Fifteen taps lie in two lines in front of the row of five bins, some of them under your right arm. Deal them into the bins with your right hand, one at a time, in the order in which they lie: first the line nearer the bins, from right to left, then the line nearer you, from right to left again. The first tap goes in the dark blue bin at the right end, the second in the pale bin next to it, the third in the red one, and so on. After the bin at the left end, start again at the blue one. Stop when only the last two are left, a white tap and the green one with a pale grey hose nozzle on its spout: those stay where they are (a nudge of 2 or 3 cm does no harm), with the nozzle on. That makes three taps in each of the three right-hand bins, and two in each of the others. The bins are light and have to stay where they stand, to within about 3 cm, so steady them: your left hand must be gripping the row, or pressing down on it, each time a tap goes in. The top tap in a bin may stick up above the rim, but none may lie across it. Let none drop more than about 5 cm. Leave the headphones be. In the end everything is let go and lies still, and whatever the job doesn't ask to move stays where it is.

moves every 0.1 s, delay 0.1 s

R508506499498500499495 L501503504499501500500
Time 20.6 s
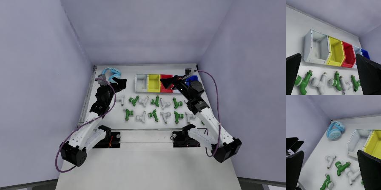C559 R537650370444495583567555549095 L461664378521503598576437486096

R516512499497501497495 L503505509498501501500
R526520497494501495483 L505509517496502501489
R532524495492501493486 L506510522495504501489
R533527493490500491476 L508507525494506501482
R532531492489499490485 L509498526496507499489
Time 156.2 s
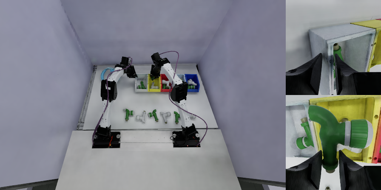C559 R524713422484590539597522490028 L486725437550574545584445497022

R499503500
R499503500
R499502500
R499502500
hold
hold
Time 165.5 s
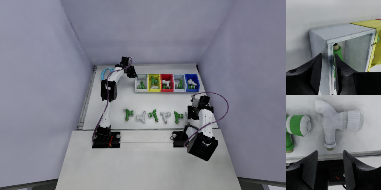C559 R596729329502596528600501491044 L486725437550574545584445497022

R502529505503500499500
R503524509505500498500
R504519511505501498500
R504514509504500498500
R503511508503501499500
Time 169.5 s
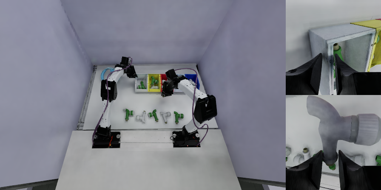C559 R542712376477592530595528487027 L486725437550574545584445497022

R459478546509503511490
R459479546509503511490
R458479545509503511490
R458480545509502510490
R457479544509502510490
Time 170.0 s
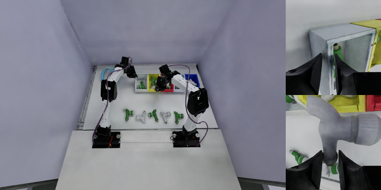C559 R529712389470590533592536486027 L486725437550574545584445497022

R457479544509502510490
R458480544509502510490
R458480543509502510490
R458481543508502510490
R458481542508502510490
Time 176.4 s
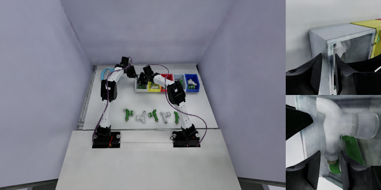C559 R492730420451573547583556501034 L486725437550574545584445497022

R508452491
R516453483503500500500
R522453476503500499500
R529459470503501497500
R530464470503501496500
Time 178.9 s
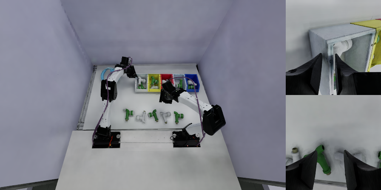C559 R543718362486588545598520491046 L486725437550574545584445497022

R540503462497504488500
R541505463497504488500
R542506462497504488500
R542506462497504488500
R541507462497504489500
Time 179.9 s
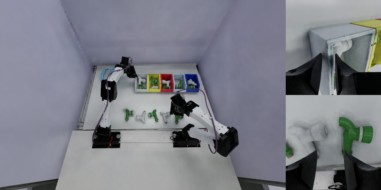C559 R563722338501590543599505487046 L486725437550574545584445497022

R523506481498502494500
R520504485498502494500
R518505488498502494500
R517506490497502494500
R516508491497503494500
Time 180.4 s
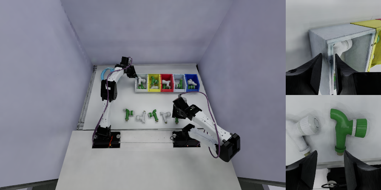C559 R567725334501590543599504488046 L486725437550574545584445497022

R515507491498503495500
R514507492499502496500
R513504493499502496500
R511502496499502496500
R509499497499502496500
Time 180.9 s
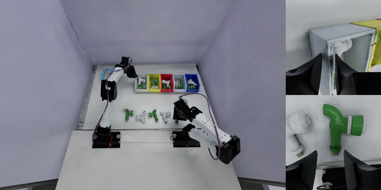C559 R569728332503590543599503488046 L486725437550574545584446497022

R509499497499503496500
R509499497499503496500
R509499497499503496500
R508500497499503497500
R506499498499502498500
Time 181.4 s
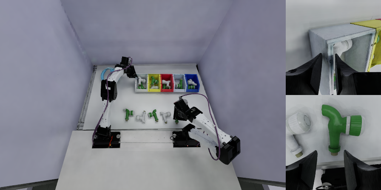C559 R570728331504590543599502487046 L486725437550574545584446497022

R504499498
R502499499
hold
R499498501
R499498502
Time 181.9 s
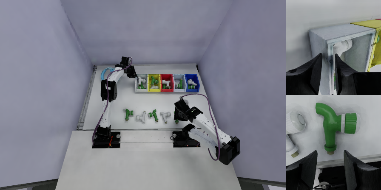C559 R572728330506591542599500486046 L486725437550574545584445497022

R499498502
R499499502
R498499501
R498499501
R498499501
R498499501
R496507504501500501500
R494515508503500502500
R495525507
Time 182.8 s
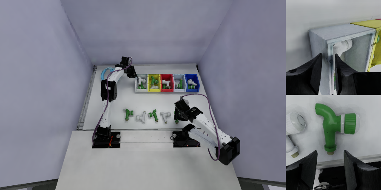C559 R572728331506590543599500485046 L486725437550574545584446497022

R497534503
R499532501500500500500
R498527501
R498520502500500500500
R499517500
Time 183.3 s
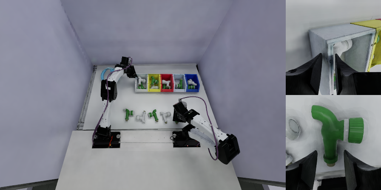C559 R572737331506590543599500485046 L486725437550574545584446497022

R500512500499500500464
R500509499500500500464
R500506499499500500474
R500506498499500500486
R500506498499500500486
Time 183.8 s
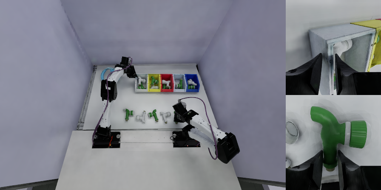C559 R571739332506590543599500485025 L486725437550574545584446497022

R500506498499500500486
R500497498
R500489499
R503479504
R506470510
R509463520499499501490
R511462527499497502488
R512467530498494502488
R512470532498492503488
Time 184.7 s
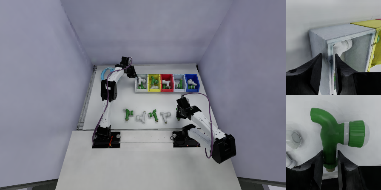C559 R576731338509591541598500480023 L486725437550574545584446497022

R511472535499490503490
R510471539500490504490
R510471543502490505490
R510471546504491505490
R511473546504491505490
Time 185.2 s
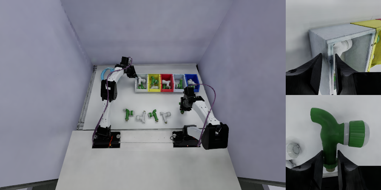C559 R583725349506594534599500483023 L486725437550574545584446497022

R512474546504491505490
R513475547504492505490
R513475547503492505490
R513476547503492505490
R513477545502493505490
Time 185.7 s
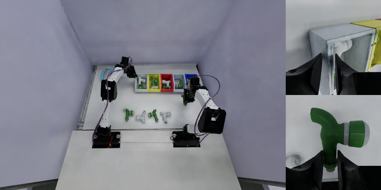C559 R590720366501594534599503488023 L486725437550574545584446497022

R514478542501493506490
R514479539501494506490
R513480539500494506490
R513481538500494506490
R512482538500494506490
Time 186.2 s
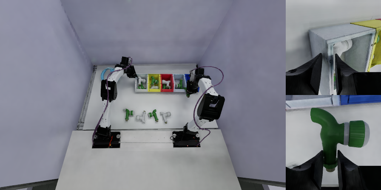C559 R598716383497594533599507492023 L486725437550574545584446497022

R513482537500494506490
R513482535499494506490
R513482535499494506490
R512484535499495506490
R511486531499495506490
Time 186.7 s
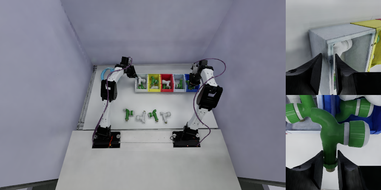C559 R606714400493594532599509496023 L486725437550574545584446497022

R506487519499496506490
R503488513499496506490
R502488510499497506490
R502487513500497505490
R501488511500497505490
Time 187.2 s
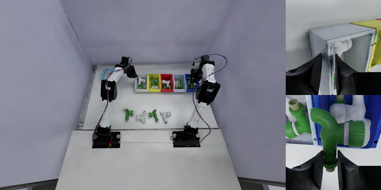C559 R611714411490595531599511498023 L486725437550574545584446497022

R499490506499498505490
R498490503499498505490
R498490502500498505490
R499490503501498505490
R499490503501498505490
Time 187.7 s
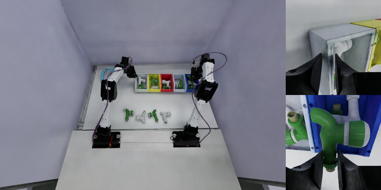C559 R613715415489595529599512499023 L486725437550574545584446497022

R500490505501498505490
R498489503501498504490
R496489499501498504490
R494489495500499504490
R494487495501499504490
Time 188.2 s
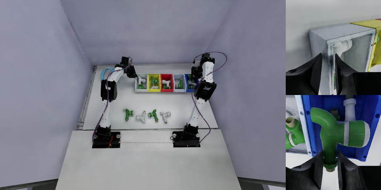C559 R614716418489595529599512499023 L486725437550574545584446497022

R494487496501499504490
R495487497502499504490
R496487498502499504490
R497489499502499503490
R499490500
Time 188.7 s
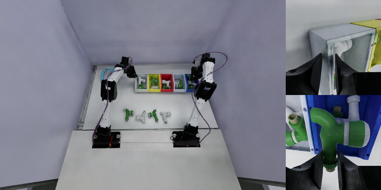C559 R613714417486595528599515500023 L486725437550574545584446497022

R499495500
hold
hold
hold
hold
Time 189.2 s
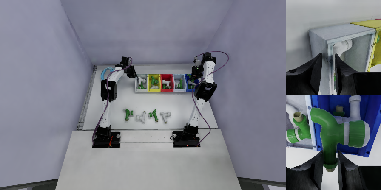C559 R613712417484594529599517500023 L486725437550574545584446497022

R504503512506501499490
R507506523511501498490
R507515522511501498490
R506517518511501498490
R504513511509501498490
R503508510509501498490
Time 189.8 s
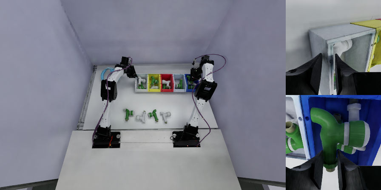C559 R613721419484594531599517501023 L486725437550574545584446497022

R503507507506501498490
R501510503503501499490
R501509500501501500514
R500508498500501500512
R500508497499501500511
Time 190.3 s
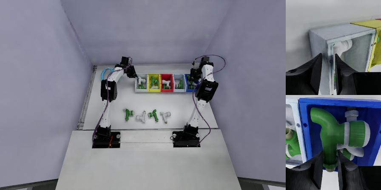C559 R614723421485592537599516502029 L486725437550574545584446497022

R500506498
R500504498
R500504498
R500492498
R500478500
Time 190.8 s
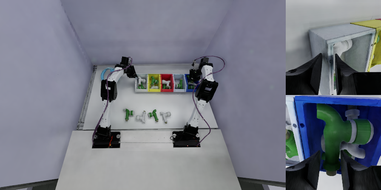C559 R614725420484592536599516502034 L486725437550574545584446497022

R500463500
R500451500
R495459492
R490475483496501501500
R482496470492500502500
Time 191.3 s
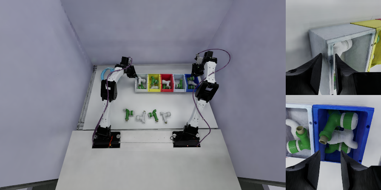C559 R615709423487589543599513503034 L486725437550574545584445497022

R476495464493500501500
R473486462
R471479469503499497500
R471482472505498496500
R473490473505499496500
